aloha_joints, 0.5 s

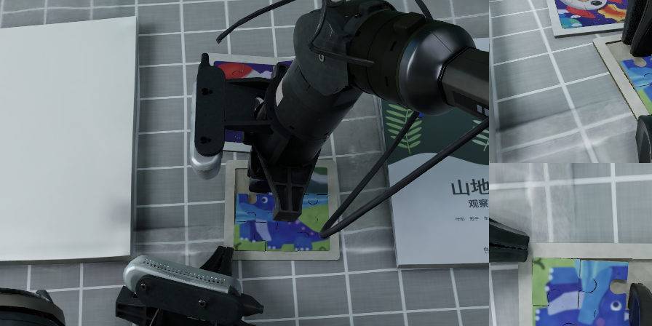R joints 41 121 -79 19 46 -63, 294 15 17, -2 27 -96, 100 0 -2, 6. L joints -84 116 -25 -70 -66 4, 210 50 14, 88 -23 -42, -26 -97 -1, 0. Camera -25 19 711, 43 2 -90, 1 -100 -2
[-1.474, 2.021, -0.438, -1.223, -1.156, 0.074, 0.00, 0.712, 2.120, -1.375, 0.329, 0.802, -1.097, 0.06]

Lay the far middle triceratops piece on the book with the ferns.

[-1.474, 2.021, -0.438, -1.223, -1.156, 0.074, 0.00, 0.712, 2.058, -1.367, 0.329, 0.795, -1.098, 0.02]
